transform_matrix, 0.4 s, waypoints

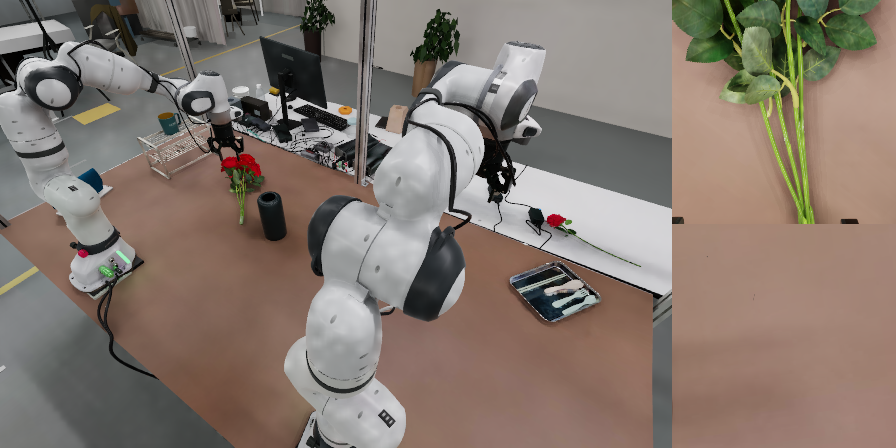R 556 -565 466, 0 -1 -100, -15 -99 1, 88. L 543 403 233, -1 1 -100, 60 -80 -1, 68. Camera -192 -650 1000, 59 41 -69, 56 -83 -1
right matrix: 0.989 -0.147 0.004 0.556 -0.147 -0.989 -0.008 -0.565 0.005 0.007 -1.000 0.466; gripper: 0.088
left matrix: 0.797 0.604 -0.012 0.543 0.604 -0.797 0.007 0.403 -0.005 -0.013 -1.000 0.233; gripper: 0.068

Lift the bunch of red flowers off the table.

left matrix: 0.699 0.715 -0.003 0.534 0.715 -0.699 0.007 0.371 0.002 -0.007 -1.000 0.125
